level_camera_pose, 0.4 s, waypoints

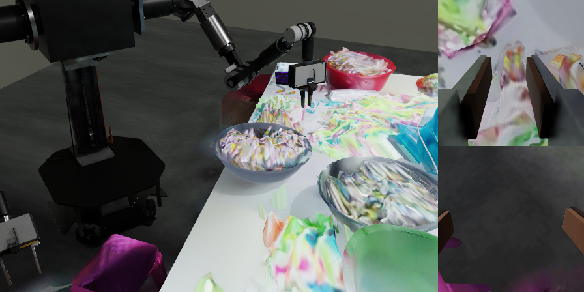R -557 975 890, 41 67 -62, -84 2 -54, 74. L 348 773 1599, 6 100 -8, -93 2 -38, 22. Base. Camera 917, 0 52 85, 100 0 0
R361744473541567438416502446074 L587693650506600492407502462022 B500500500

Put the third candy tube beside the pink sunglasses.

L563692626502600496401502510021
